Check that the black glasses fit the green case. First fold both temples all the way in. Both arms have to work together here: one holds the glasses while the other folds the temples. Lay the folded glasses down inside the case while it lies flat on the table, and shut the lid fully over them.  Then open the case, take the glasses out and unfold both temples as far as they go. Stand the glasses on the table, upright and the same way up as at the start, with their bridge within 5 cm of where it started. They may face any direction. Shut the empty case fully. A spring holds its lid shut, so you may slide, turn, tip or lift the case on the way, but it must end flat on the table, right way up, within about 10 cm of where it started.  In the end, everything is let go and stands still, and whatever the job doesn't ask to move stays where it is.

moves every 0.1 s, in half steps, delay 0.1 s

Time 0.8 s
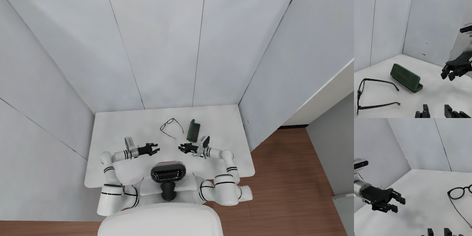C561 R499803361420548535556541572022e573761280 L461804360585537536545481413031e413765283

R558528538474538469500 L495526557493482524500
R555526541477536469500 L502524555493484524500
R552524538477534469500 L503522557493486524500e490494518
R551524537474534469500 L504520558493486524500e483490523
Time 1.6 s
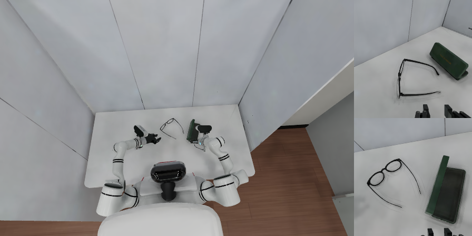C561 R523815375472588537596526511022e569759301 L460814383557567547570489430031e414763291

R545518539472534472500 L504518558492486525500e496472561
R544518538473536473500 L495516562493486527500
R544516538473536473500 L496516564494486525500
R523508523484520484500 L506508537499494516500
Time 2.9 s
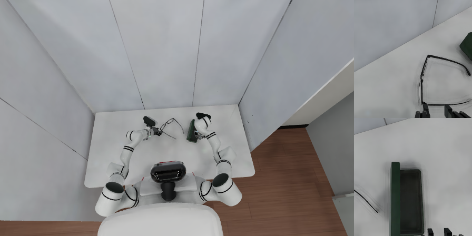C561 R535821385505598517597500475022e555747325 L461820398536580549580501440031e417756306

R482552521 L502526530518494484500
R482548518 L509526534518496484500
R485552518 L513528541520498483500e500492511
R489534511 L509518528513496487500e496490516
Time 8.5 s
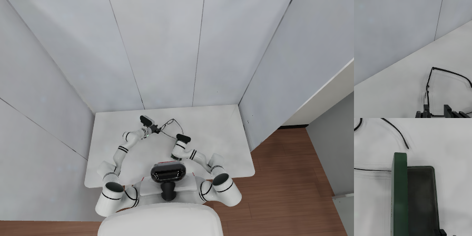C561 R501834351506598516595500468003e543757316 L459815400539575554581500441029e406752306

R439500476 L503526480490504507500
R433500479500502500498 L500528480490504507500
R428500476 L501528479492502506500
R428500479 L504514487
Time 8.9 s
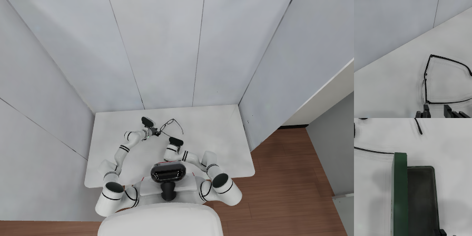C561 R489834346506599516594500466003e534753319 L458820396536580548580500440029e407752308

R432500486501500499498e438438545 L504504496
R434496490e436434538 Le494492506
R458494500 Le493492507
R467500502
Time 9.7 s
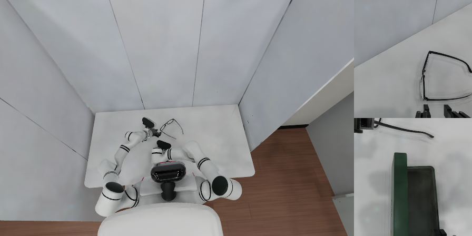C561 R471836342507599516594499466003e515737327 L459821395535581547580500440029e407751308

R490506499
R496512501
R497512500
R496512499
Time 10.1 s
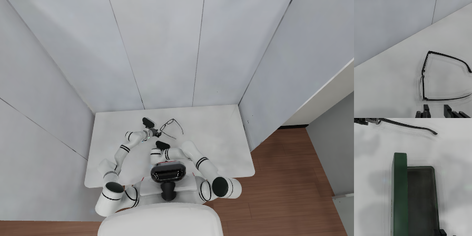C561 R470838342507599516594499466003e512733327 L459821395535581547580500440029e407751308

R496512499
R496508501
R496504501500502503520
R496502501500502503520
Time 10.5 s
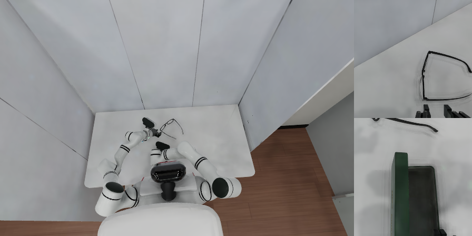C561 R470840341507598516594499466004e509730326 L459821395535581547580500440029e407751308

R496500501500500500515
R500500503
Re503504500
Re506508500
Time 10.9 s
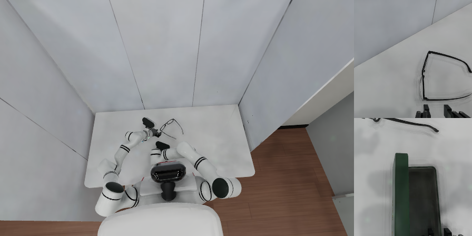C561 R469840342506598516594499466021e508729326 L459821395535581547580500440029e407751308

hold
hold
hold
hold
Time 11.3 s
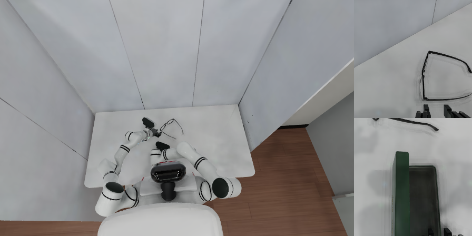C561 R469840341507599516594499466021e508729326 L459821395535581547580500440029e407751308

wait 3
R501480499 L507512524511500491500
R504460499 L514524548524498482500
R509448506 L519532549525494477500
R509448508 L520530545521494479500
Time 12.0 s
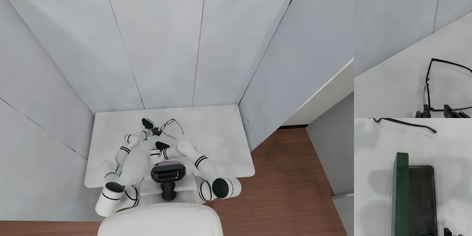C561 R470835340507599515594499466021e509726328 L460824402541573555579502439029e409753307

R506466506 L516516527511496486500
R503486506e513500507 L521512521503496492500
R501496501e508508503 L523516523
L524518518
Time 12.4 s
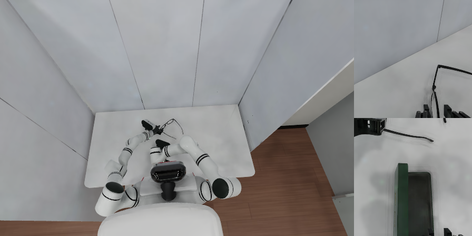C561 R470830341506598516594499466021e511723331 L462829408544565561580501440029e415754308

L520506511500498497471
L513500504500500497471
L506500500501500499482
hold
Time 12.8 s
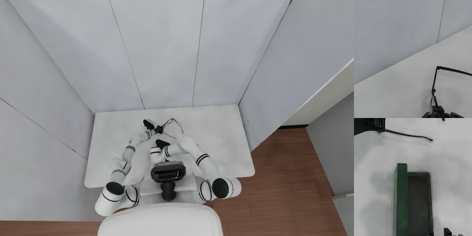C561 R470830341507598516594499466021e511723331 L465831410545565562581501441001e420752312

L503500497
L500502497
hold
hold
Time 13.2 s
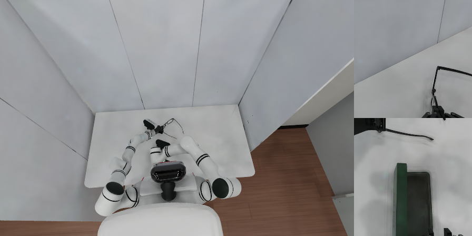C561 R471830341507599516594499466021e512723331 L465830410545564562581501441001e420753311

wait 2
L500492494
L497486492
L491488492e466498492
L490490493e469494497
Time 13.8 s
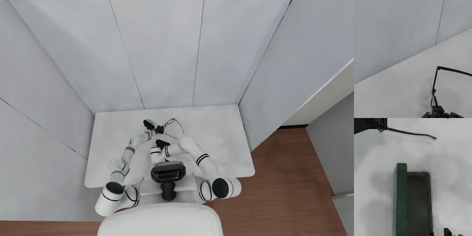C561 R471830341507599516594499466021e512723331 L466829409545564562581499441001e417753310

L489486497
L489488497
L491490494
L496492496
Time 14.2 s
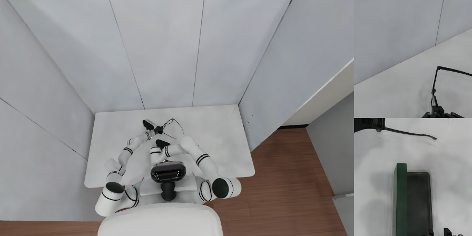C561 R471830341507599516594499466021e512723331 L465826407545564562581499441001e413753308

L496496499
L496502499
L497502500
hold
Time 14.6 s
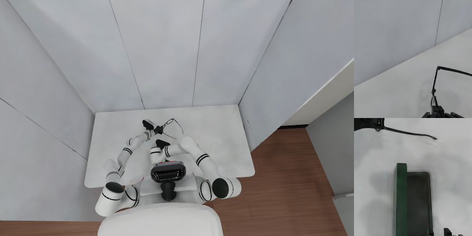C561 R471830341507599516594499466021e512723332 L465826407545564562581500441001e411753308

hold
hold
R506474525503514517500 L494462500503506506500
R511448551507530533500 L490426499509510511500
R521434583513536538500 L483420503516514518500
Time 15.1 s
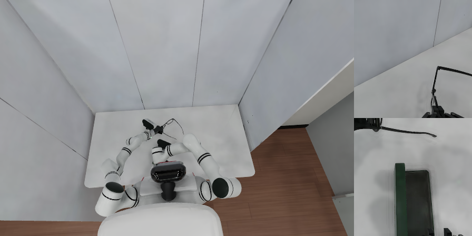C561 R470827342500599516591507459021e517721334 L465821406546564562580501439001e408752308

R520432582511534540500 L483442494513514521500
R520434573510534538500e625494522 L493444490518518527500
R520432573511536540500e619506508 L500436486526526534500
R524436572510536538500 L501448484524524532500
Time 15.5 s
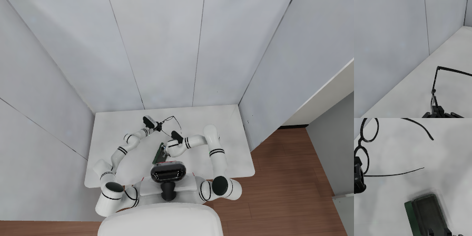C561 R473812357475593528569537438021e543717342 L465805405543563565567526430001e400749306

R524434572510536538500 L499460487520520528500
R521432572510536538500 L500466486518520527500
R521436566510534538500 L503462489518520527500
R523436568510536538500e579564454 L504454484526526534500e489494497
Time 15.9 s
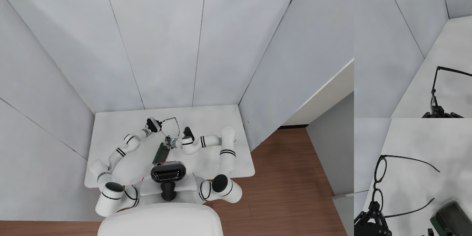C561 R476800369461583540542555427021e560719339 L465797402541562567551545427001e397747306

R521436566510536538500e568584443 L508444480533534544500e484488499
R524444561507538538500 L511440477534534545500
R520444557507534538500 L507442479534534545500
R517438559510534538500e514582438 L511438480534534542500
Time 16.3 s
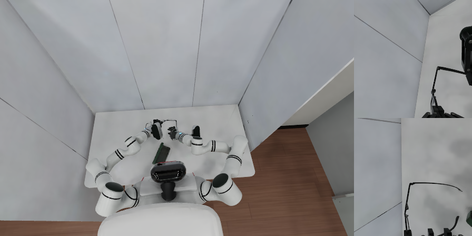C561 R480784384451565559501567426021e572734328 L468785397539558572512574434001e393744306

R516436561510534538500e493596431 L510440482533532544500
R510472530501522524500 L504462490520520525500
R501496504499506507500 L500486500507506507500
R497502497 Le503506497
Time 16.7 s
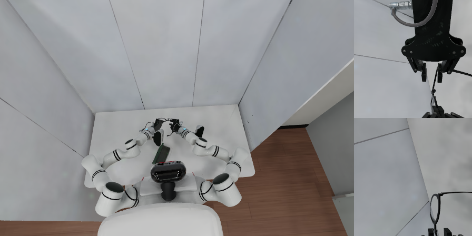C561 R483776392451554569478569431021e573744320 L469777395539554574489583445001e390739308

hold
hold
hold
hold
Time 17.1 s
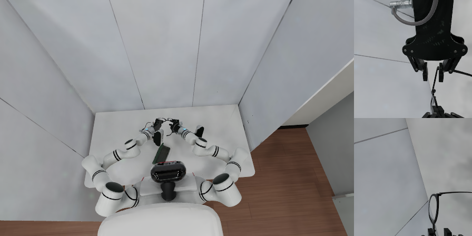C561 R482776392451554568478568430021e572745320 L469777395539554574488583446001e390739308

R489508511
R479516521501498499500
R475516520503496497500e465528493
R477512514e463534486
R483512509
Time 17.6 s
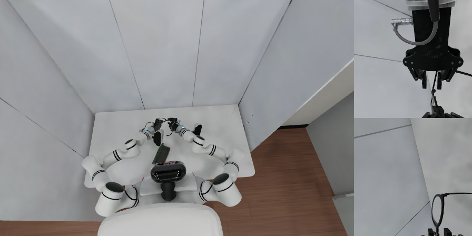C561 R479779396451554569481570431021e568747321 L469777395539554574488583445001e390739308

R489512506
R490508510
R490506510e483514494
R489506509e482514493
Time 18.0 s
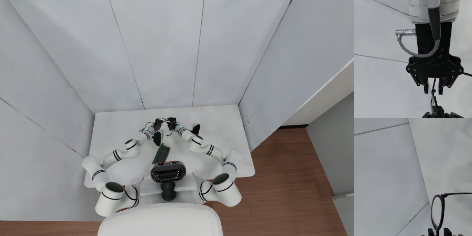C561 R478781398451554569480570431021e565749320 L469777395539554574488583445001e390739308

R489510506
R493508504
R494500503501498499494
R496498501501498499494
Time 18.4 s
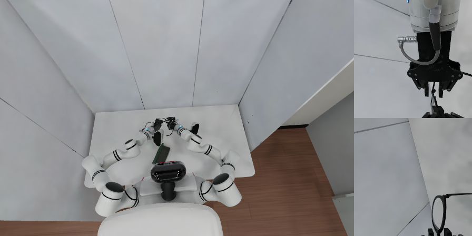C561 R476782399451554568480569431020e563751319 L469777395539554574488583445001e390739308

R497498500500500500489
R500500500500500500491
R500500500500500500492
R500500500500500500495
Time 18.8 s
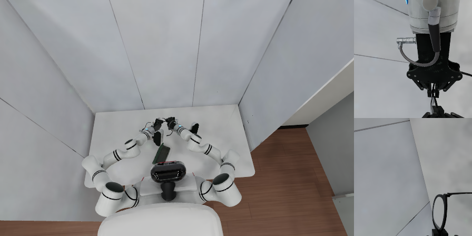C561 R476782400451554568481570431007e562750320 L469777395539554574488583445001e390739308

R500500500500500500495
hold
hold
R500500500500500500504
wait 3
L500500500500500500520
L500500500500500500520
L500500500500500500515
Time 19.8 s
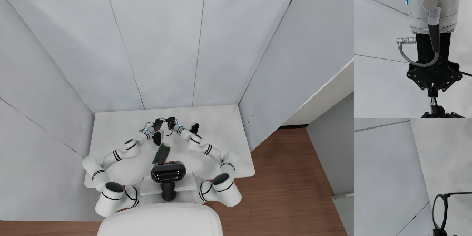C561 R476782400451554568481570431005e562750320 L469777395539554574488583445010e390740308

hold
hold
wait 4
L500480472
L501462442
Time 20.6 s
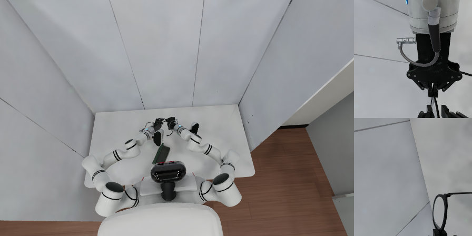C561 R476782400451554568481570431005e563751319 L469777394539554574488583445019e390740307

R503504497497508525500 L496488448494488475481
R508506494496514550500 L483526466487474448481
R517516491492518559500 L484546473483472441490e518590371
R517514494493520561500e486558387 L494540477486476443500e536580378
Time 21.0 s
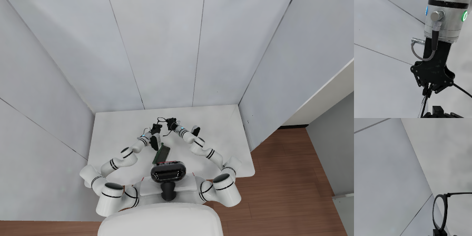C561 R476782399444544571462562431005e564756310 L468776385543549576513580441000e389748294

R514512494493520561500e474548395 L503546483484474439500
R511512491490520564500 L508554486484472439500
R513510493493520561500 L517564491483472435500
R514512491493520561500 L525570497484470431500
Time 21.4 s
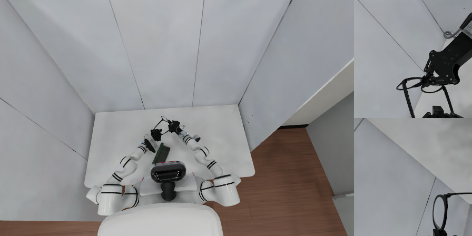C561 R479784398440522577432536436005e562764293 L468787383546538580554559440000e398760274

R514510491495518562500 L527572501484470434500e579530454
R514508494496518561500 L531568503486472438500
R508502497499512535500 L531562506486474438500
R497494497501504510500e507496516 L531562506487474439500
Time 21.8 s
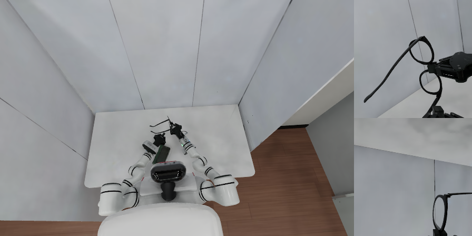C561 R482787397445502584416502445005e559766289 L472802383544527586584520450000e411766266

R497494500e516494518 L520530506494486466500
R503500503 L513498504501496490500
L504488504
L504496501
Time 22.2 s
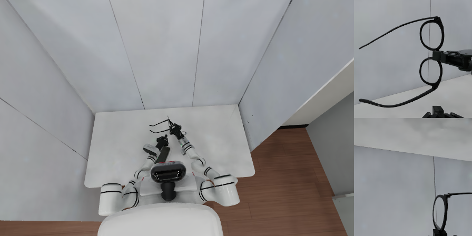C561 R481786397446500584416500446005e559765291 L475808383541522588591500458000e416767268

Le493498507
Le492498506
hold
hold
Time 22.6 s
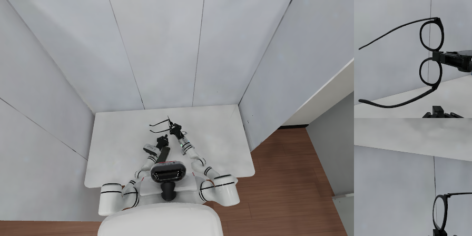C561 R482786397446500584416500446005e559765291 L475808383541522589591500458000e416767269

hold
hold
hold
hold
